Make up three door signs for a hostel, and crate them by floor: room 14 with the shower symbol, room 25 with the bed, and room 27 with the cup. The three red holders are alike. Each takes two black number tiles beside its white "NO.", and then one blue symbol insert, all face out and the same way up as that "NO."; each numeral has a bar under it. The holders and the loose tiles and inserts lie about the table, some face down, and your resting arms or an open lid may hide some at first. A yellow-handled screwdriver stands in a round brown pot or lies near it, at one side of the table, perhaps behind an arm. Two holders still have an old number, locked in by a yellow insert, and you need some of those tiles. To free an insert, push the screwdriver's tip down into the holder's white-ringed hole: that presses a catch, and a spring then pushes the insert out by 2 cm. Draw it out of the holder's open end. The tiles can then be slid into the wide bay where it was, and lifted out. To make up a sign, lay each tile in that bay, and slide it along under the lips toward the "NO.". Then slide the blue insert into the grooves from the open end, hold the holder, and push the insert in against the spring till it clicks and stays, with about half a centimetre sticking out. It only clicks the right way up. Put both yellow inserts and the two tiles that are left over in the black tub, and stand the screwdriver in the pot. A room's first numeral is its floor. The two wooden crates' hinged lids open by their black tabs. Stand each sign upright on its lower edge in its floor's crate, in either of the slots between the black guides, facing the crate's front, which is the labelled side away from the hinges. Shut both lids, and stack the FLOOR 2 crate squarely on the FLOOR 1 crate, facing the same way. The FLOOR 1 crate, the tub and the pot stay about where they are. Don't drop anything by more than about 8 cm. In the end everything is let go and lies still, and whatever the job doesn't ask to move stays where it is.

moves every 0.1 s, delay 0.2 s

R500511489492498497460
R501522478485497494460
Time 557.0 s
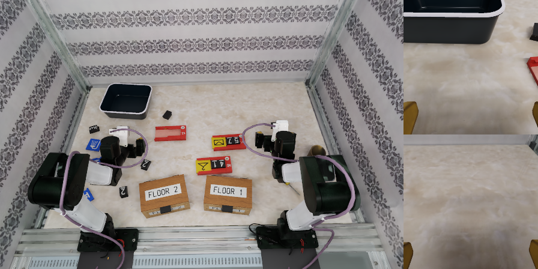C556 R567703384506542591600496495093 L419708383504544589600501495093

R501521478486497494470
R503513470483495493491
R504508463480493491495
R504500457477490490500
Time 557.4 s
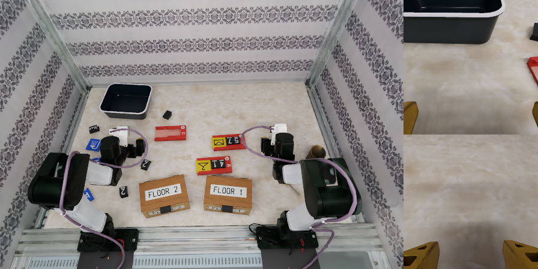C556 R568709379507553584600490498045 L419708383504544589600501495093

R503498455475488489500
R501498456472486489500
R501495457472484490500
R500494455471483492500
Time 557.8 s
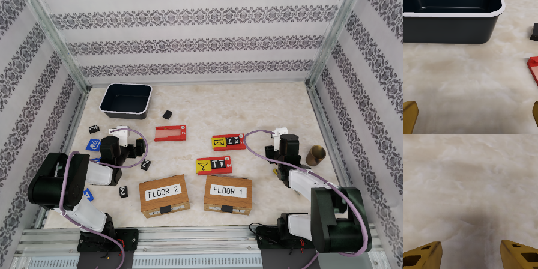C556 R570707367507568573598481509045 L419708383504544589600501495093

R500493452471482493500
R499493450471480495500
R498491449472479497500
R498489449473478500500
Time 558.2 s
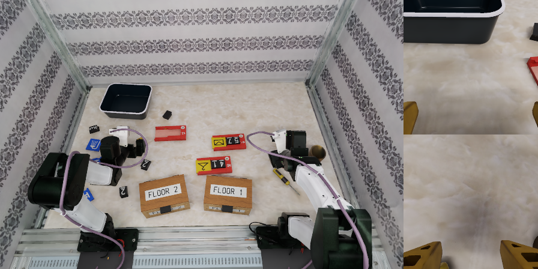C556 R572704357504583555593477528045 L419708383504544589600501495093

R496487449474478502500
R497489454477479503500
R497492458479480505500
R496505470482484506500
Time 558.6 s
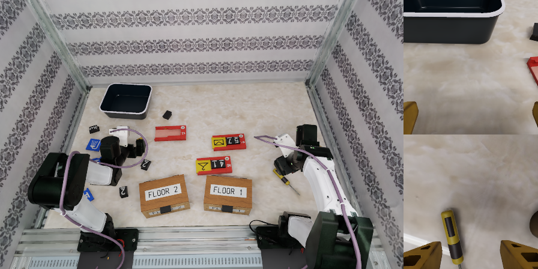C556 R574700347499593537588483545045 L419708383504544589600501495093

R494512482486487506500
R493515491489490506500
R494511496493493505500
R494509496495496504500
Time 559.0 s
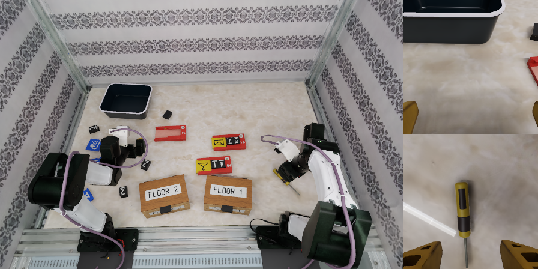C556 R575703341492597521581494559045 L419708383504544589600501495093

R493507496497497504500
R493508496498498504500
R493510496497499503500
R492512495497499503500
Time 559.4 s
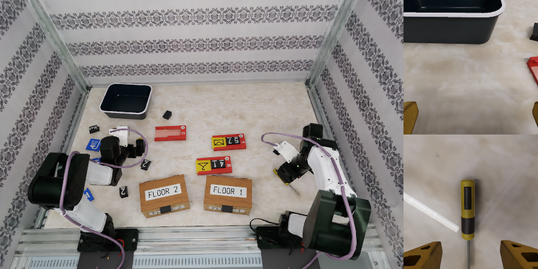C556 R574705341490598518579497561045 L419708383504544589600501495093

R492511496497499503500
R493509496497499503500
R493506496498499503500
R493504496498500503500
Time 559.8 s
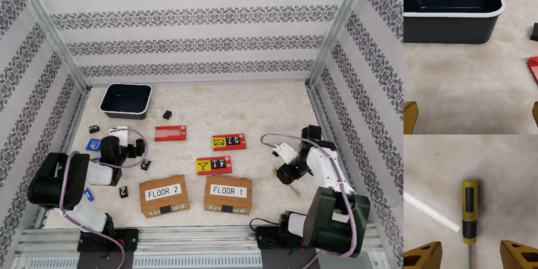C556 R574708340490598516579498561045 L419708383504545589600501495093

R493503495498500503500
R493502495498500503500
R493502495498500503500
R494502495498500503500
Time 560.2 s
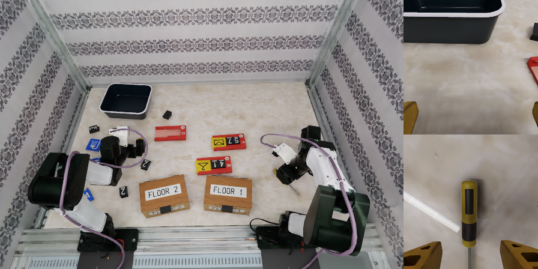C556 R574708340490598516579498561045 L419708383504545589600501495093

R495501496
R497501497
R498500497
R499500498
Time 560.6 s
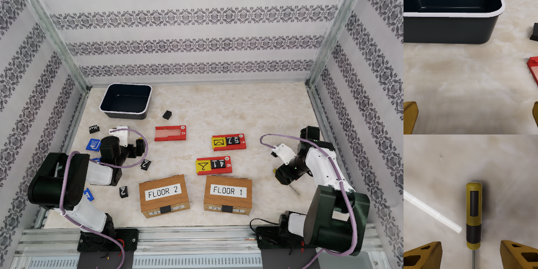C556 R573709340488598516579500561045 L419708383504545589600501495093

R500500498
R500500498
R500500498
R500500498
R500500498
R500500498
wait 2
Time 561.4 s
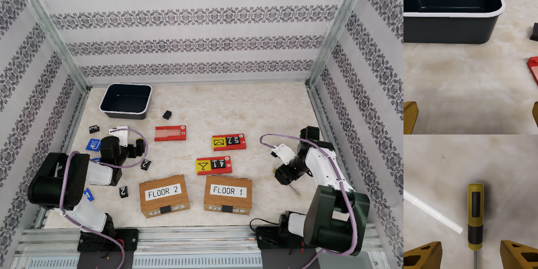C556 R573709340487598516579501561045 L419708383504545589600501495093

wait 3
R502505509503501499500
R503510517506502499500
R503510517506502499500
R502513518506502500500
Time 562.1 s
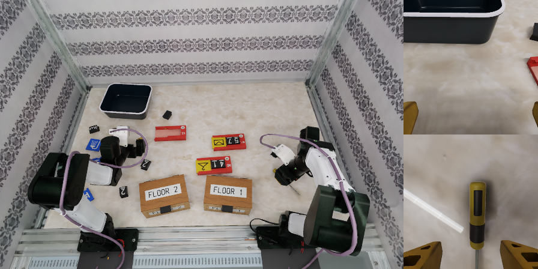C556 R572709339487598515579501561045 L419708383504545589600501495093

R502513517506501500500
R501516515505501500500
R500514513504501500500
R500509513505501500500
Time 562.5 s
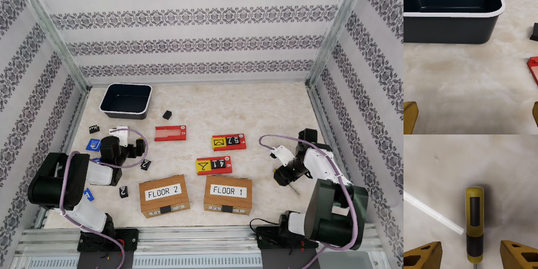C556 R573714341487598515580501560045 L419708383504545589600501495093

R500506512504501500500
R500507510503500500500
R499508508
R499510506502500500500
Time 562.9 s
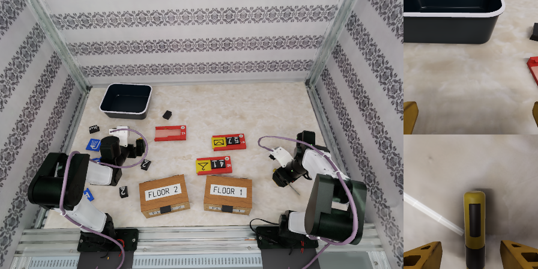C556 R572717341487598515581502559045 L419708383504545589600501495093

R499509506
R500506508
R500503509
R500501509503500500500
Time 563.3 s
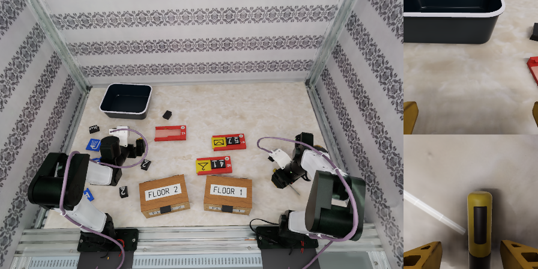C556 R572720340486598514580503559045 L419708383504545589600501495093

R500501509
R501501508
R501500509
R501499508503500499500
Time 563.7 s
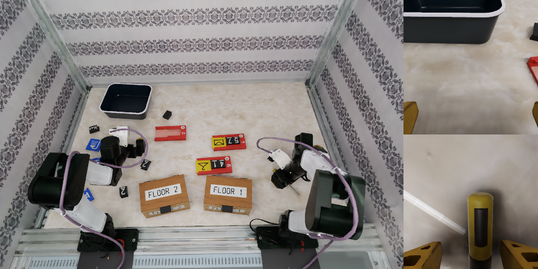C556 R572720341486598514580503559045 L419708383504545589600501495093

R501499506
R500499505
R501499503
hold
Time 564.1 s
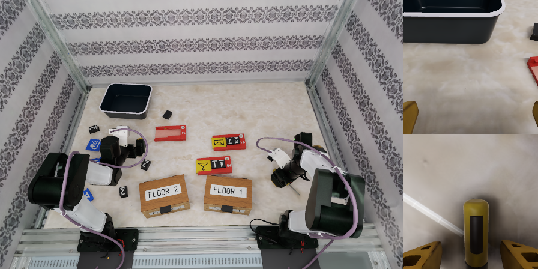C556 R572720342486598516580501560045 L419708383504545589600501495093

hold
hold
R501499500500500500463
R501499500500500500463
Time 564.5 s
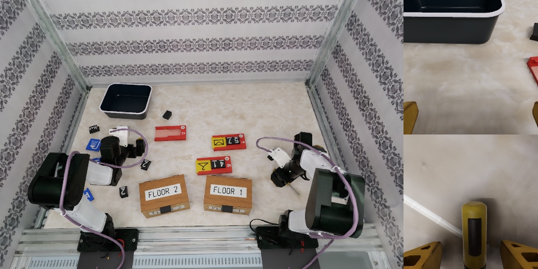C556 R572720342486598516580501560045 L419708383504545589600501495093

R501500500500500500482
R501500500500500500491
R501500500500500500491
R501500500500500500491
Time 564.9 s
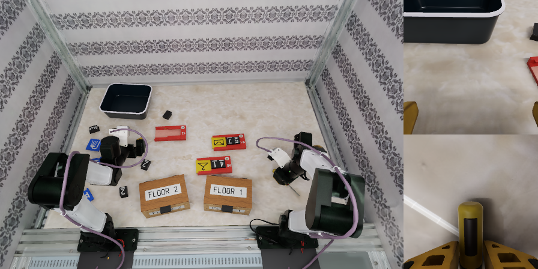C556 R572720343486598516580501560017 L419708383504545589600501495093

R499490493496501501490
R498481485493502501490
R498467489493509501490
R500458491493515501490
R500459499494522500490
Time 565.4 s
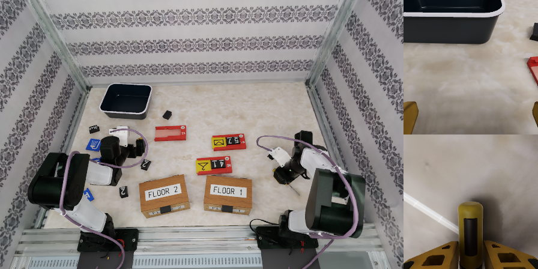C556 R571717342486598514581504558017 L419708383504545589600501495093

R500466504494526500490
R498478508493529500490
R498485511492531499490
R498493514491532499490
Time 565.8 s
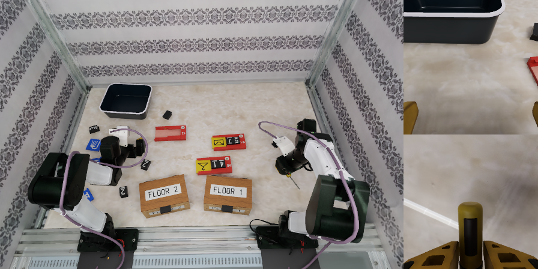C556 R571706346487598516590505543017 L419708383504545589600501495093

R498497516491532499490
R499499516491532498490
R499499517491531497490
R498499517492531497490
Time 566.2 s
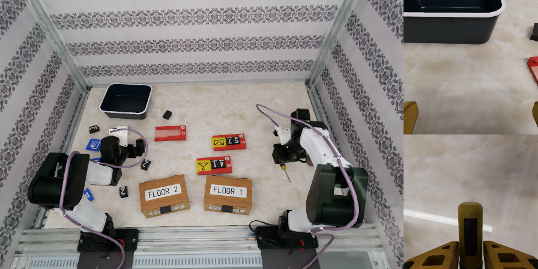C556 R569704354489599513599509513017 L419708383504545589600501495093

R499499516492531496490
R499500515493531496490
R500500515492531495490
R500500515493531495490
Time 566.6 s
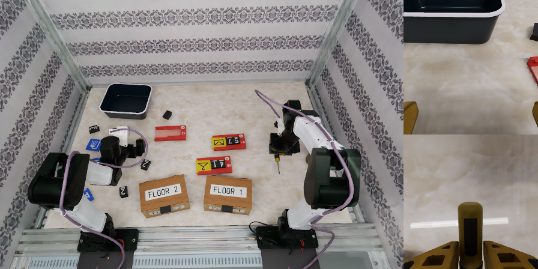C556 R566704361491599510599510488017 L419708383504545589600501495093

R500500515493530494490
R500500514493530494490
R500500514493530493490
R501500514493531493490
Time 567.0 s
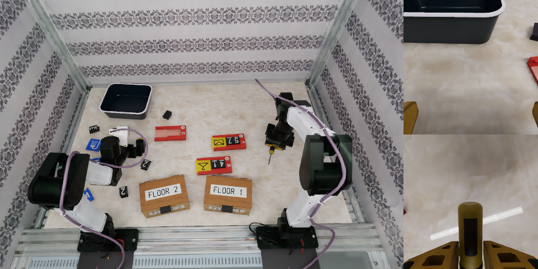C556 R564704369495600507592508461017 L419708383504545589600501495093

R501500513493531493490
R501501512493531492490
R501501512493530492490
R501501511494530491490
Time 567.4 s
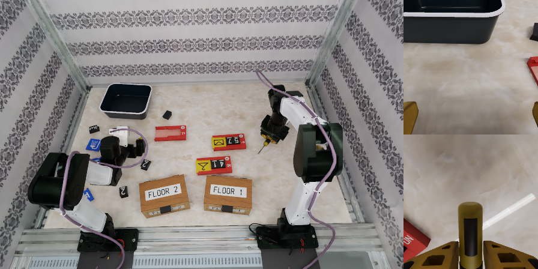C556 R562705378499600505575504434017 L419708383504545589600501495093

R502501511494530491490
R502501510494530490490
R503501510494530490490
R502502509494530490490
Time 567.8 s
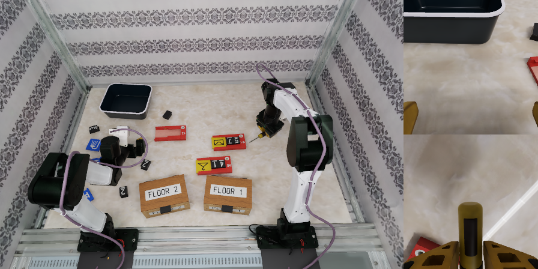C556 R560705386502600503554501416017 L419708383504545589600501495093

R503502508494530489490
R503502508495530489490
R503503508495530489490
R503507509496530489490
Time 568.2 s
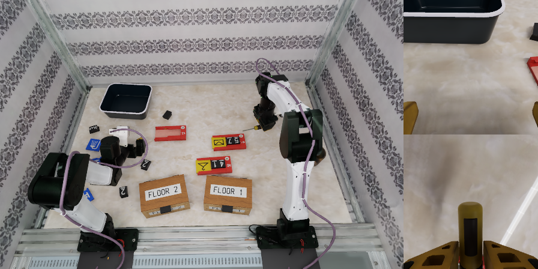C556 R557705395507600502529500404017 L419708383504545589600501495093

R503510510497530489490
R504517508498528489490
R504521505499527489490
R506516498498519490490
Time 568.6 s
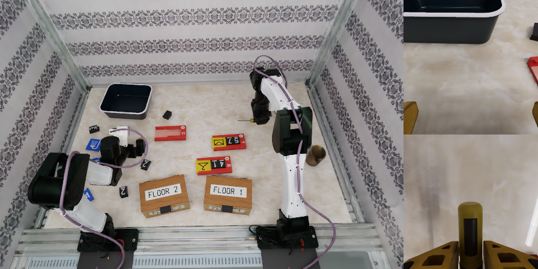C556 R556707402510599502505502400017 L419708383504545589600501495093

R506517496498514491490
R507516497499509492490
R507516498499506492490
R506520496497503493490
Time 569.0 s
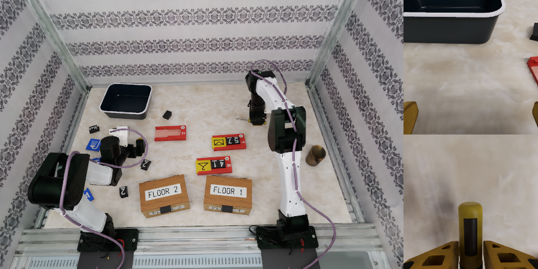C556 R555712404514599501485503401017 L419708383504545589600501495093

R506523492495501493490
R506523490494499493490
R507520490495499493490
R507518491495499493490
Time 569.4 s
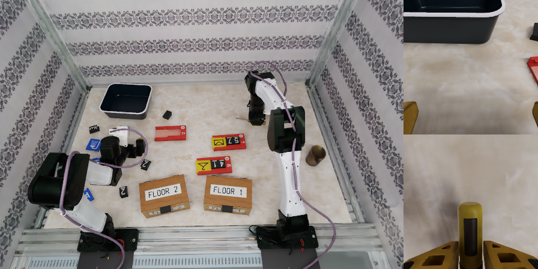C556 R555715405514599501483504402017 L419708383504545589600501495093

R507518490495499493490
R507518490495499493490
R507518489494499493490
R507515490495499493490
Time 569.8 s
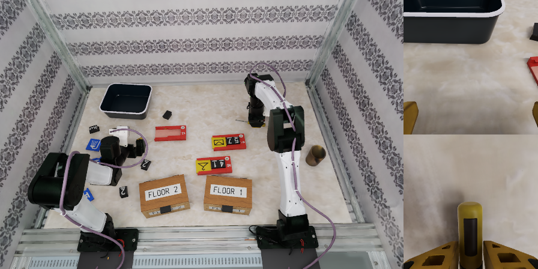C556 R555717405514599501483503401017 L419708383504545589600501495093

R507513490495499493490
R507511490495499493490
R507510490495499493490
R507510490495499493490
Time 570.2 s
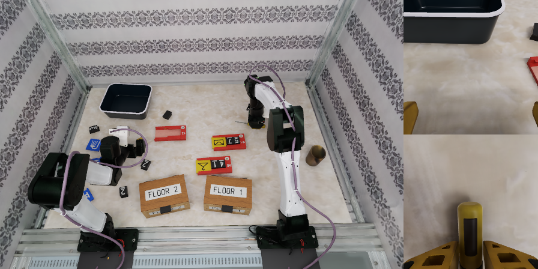C556 R555719404514599500483502401017 L419708383504545589600501495093

R507510490495499493490
R506510491496499494490
R504507493496499496490
R503505494497500498490
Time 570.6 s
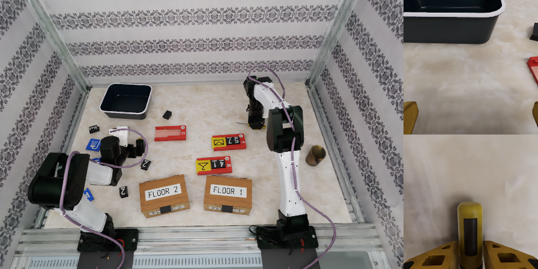C556 R556720403518598499484502401017 L419708383504545589600501495093

R503504495
R502504495
R502504495
R502503495
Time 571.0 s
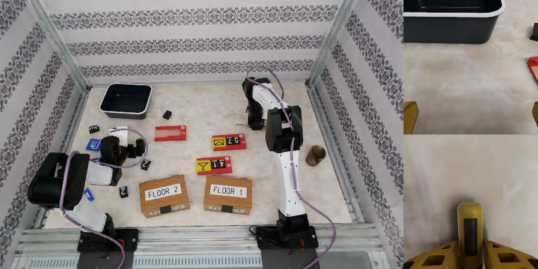C556 R556720403521598499485502401017 L419708383504545589600501495093

R501503495
R500503495
R500503496
R500503496
R499503496
R499503497
R499503497
R499503497
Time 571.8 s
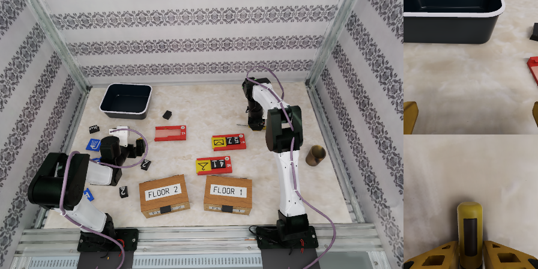C556 R556720403521598498485501401017 L419708383504545589600501495093

R499503497
R499503497
R499503497
R499503497
R499503497
R499503497
R499503497499500501517
R499503497499500501517
R499502498499500501513
R498501499
R498501499
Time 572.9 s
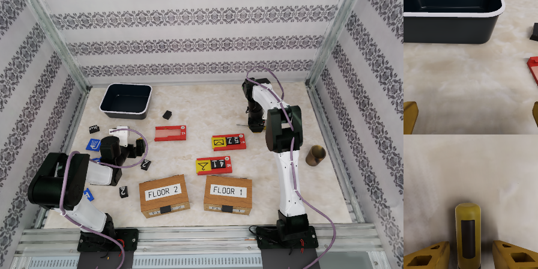C556 R556721402521598497485501401032 L419708383504545589600501495093

R498501499
R497491496498499501500
R496481492496498501500
R496470497498492504500
R496461507503486507500
R495459515508479511512
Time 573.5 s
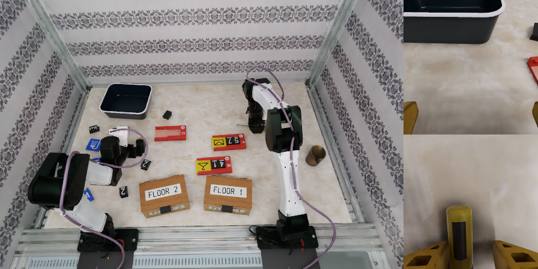C556 R556720399521597491486494401033 L419708383504545589600501495093

R495459522512475512512
R498457522514473513506
R498454522515471513500
R498451522517470514500
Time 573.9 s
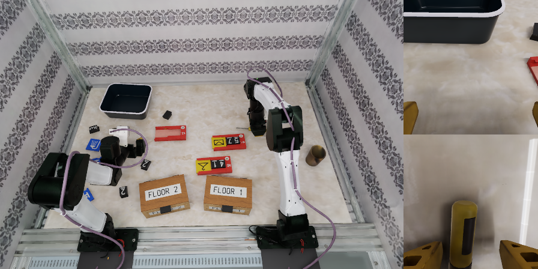C556 R556720397513598487505486401044 L419708383504545589600501495093

R497449526520469514500
R498448527522469514500
R499447529523469513500
R499448530524469513500
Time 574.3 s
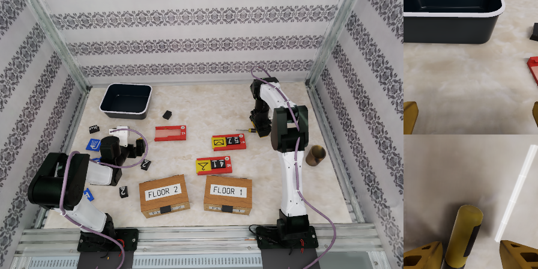C556 R557719395504599486528485405044 L419708383504545589600501495093

R500449529524469512500
R501450528525469512500
R502450528526469511500
R503450528527469511500
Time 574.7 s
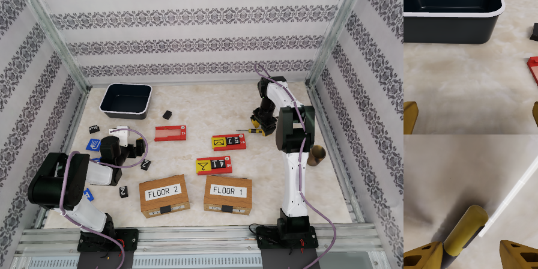C556 R558716394493599488556494417044 L419708383504545589600501495093

R503450529527469511500
R503450529528470511500
R503451528529470510500
R503451527529470510500
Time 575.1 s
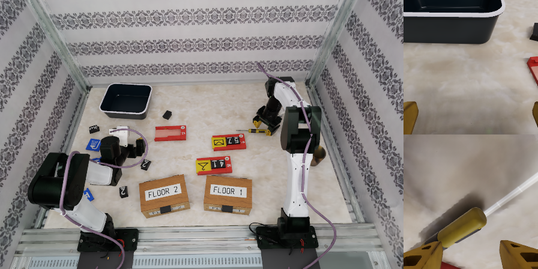C556 R560715394483598489575506434044 L419708383504545589600501495093

R504451528530470510500
R504451529531470510500
R505451527532470509500
R505452526532470509500
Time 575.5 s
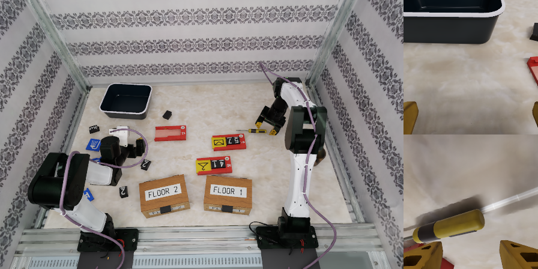C556 R562714394474596490586518452044 L419708383504545589600501495093

R505452526533470509500
R505452527533471509500
R505453526533471509500
R505455524534471508500
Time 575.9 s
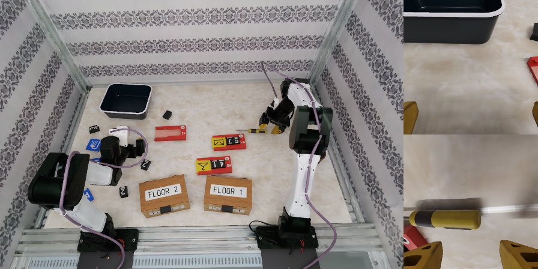C556 R565714394464593492592534479044 L419708383504545589600501495093

R505456523533471508500
R505458522533472508500
R506459521533472508500
R505461520533472509500
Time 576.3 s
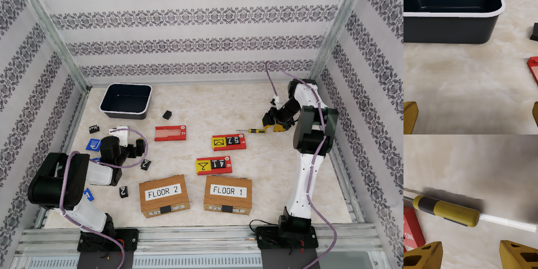C556 R567712394456590496589544507044 L419708383504545589600501495093

R505463519533473509500
R505466518533473509500
R505469518532474508500
R504473518532474508500
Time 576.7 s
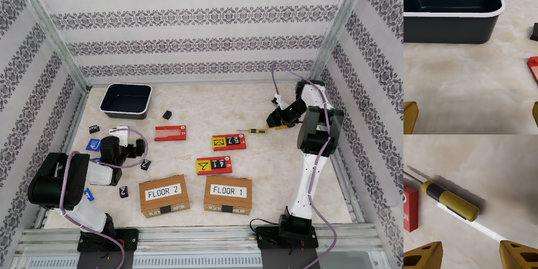C556 R570710395447585500580550534044 L419708383504545589600501495093

R504476518532475509500
R505476519533475509500
R506475520534476509500
R506474520535477509500
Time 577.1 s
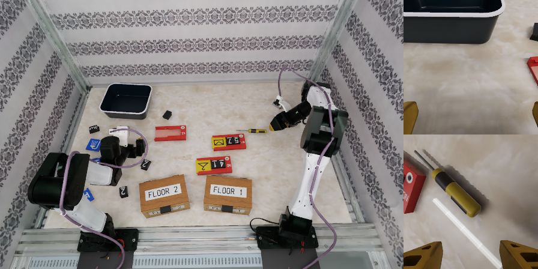C556 R571712394439579500565550558044 L419708383504545589600501495093

R505474519536478509500
R504475519536479509500
R503476519537480509500
R502477520538481509500
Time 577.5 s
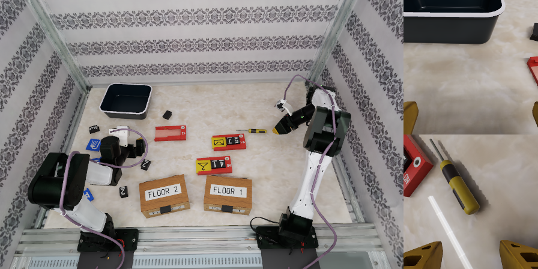C556 R573713394431572502546543578044 L419708383504545589600501495093

R501478520538482509500
R501475520532487506500
R501473519525492504500
R501470519520496501500
